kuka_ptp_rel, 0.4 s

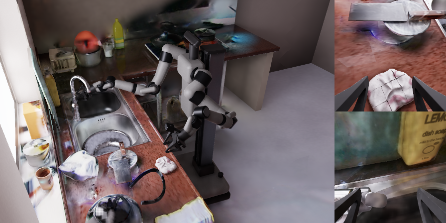R joints -16 -17 19 -93 -23 39 -12, 742 -261 99, 92 -13 -38, -14 -99 0, 72. L joints 41 45 86 -139 47 69 -51, 358 457 138, 77 -13 -62, -14 -99 3, 56. Torso joints 551. Base. Camera 716 1525 1126, -27 -78 -56, -95 32 0

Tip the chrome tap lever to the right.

R: PTP_REL {A1 6.68, A2 0.13, A3 -5.41, A4 -16.97, A5 -1.26, A6 10.79, A7 -2.26}
R: GRIP(71.8)
